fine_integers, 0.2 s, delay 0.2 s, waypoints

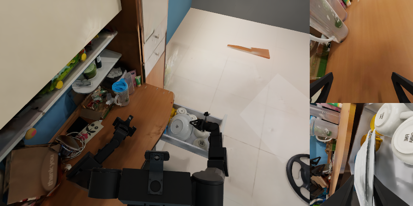R 530 -234 -11, 34 87 -35, 15 -42 -90, 30. L 442 224 97, 78 -1 -63, -33 -86 -39, 99. Camera -141 -5 1199, 57 4 -82, 7 -100 0
52969,-23418,-1142,-19501,720,-4499,2968,44161,22437,9702,-25592,7065,-12309,9923

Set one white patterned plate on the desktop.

53041,-21812,176,-19085,733,-4412,2539,44161,22437,9702,-25592,7065,-12309,9923
